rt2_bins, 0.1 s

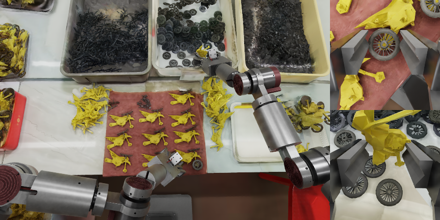R 768 -201 59, 71 13 -69, 19 -98 1, 39. L 340 -75 30, 23 -30 -93, -79 -61 0, 37. Camera 282 -30 820, 31 -1 -95, -2 -100 0

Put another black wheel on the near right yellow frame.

0 128 128 128 128 128 128 167 128 128 128 128 128 128 156
